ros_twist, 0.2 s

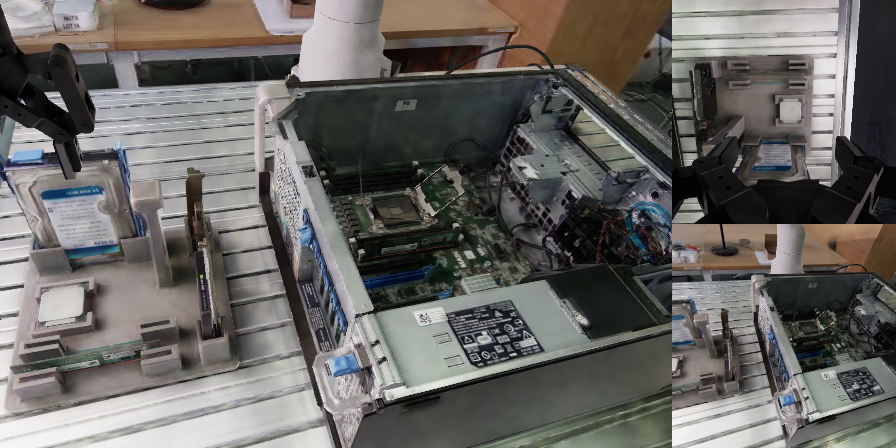R 588 -100 216, 0 0 -100, 58 -81 0, 85. Camera 791 213 485, -69 -15 -71, -33 94 12

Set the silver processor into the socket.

twist: {linear: {x: 0.000, y: 0.000, z: 0.000}, angular: {x: 0.00, y: 0.00, z: 0.00}}
gripper: {position: 0.085}
